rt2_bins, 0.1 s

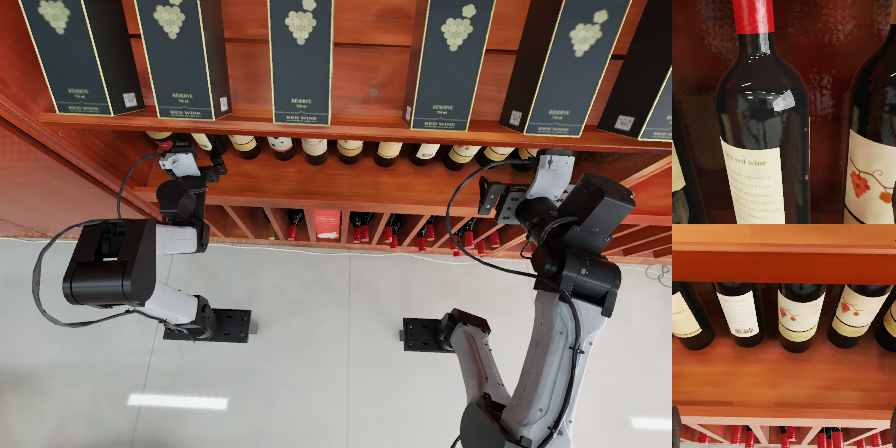R 277 -338 305, 84 3 -55, 3 -100 -1, 98. L 413 342 171, 99 12 3, 12 -99 -1, 90. Camera -10 -14 837, 33 0 -94, 5 -100 1

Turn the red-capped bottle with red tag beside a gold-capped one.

0 128 128 128 128 128 128 0 130 131 128 128 128 129 19
